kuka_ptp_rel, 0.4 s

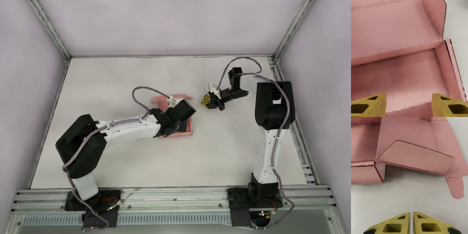R joints 3 128 87 -46 -57 -87, 409 -141 45, -2 85 -53, 100 2 -1, 0. L joints -54 105 70 -26 -22 -41, 304 -14 81, 56 -15 -81, -16 -98 7, 37. Camera -112 -5 852, 49 -1 -87, -2 -100 0

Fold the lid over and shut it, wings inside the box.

R: PTP_REL {A1 1.19, A2 2.51, A3 -2.57, A4 5.64, A5 -0.99, A6 2.61}
L: PTP_REL {A1 0.00, A2 7.90, A3 5.50, A4 1.17, A5 -1.49, A6 -5.29}
L: GRIP(37.0)
